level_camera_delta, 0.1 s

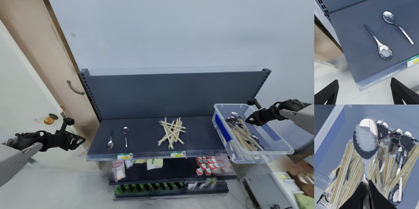R 532 521 475, -21 86 46, 88 -4 47, 7. L -416 541 370, 26 75 62, 93 -1 -38, 69. Base. Camera 722, 0 64 77, 100 0 0

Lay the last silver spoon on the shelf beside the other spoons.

R482489472506483508493 L500500500500500500501 B500500500
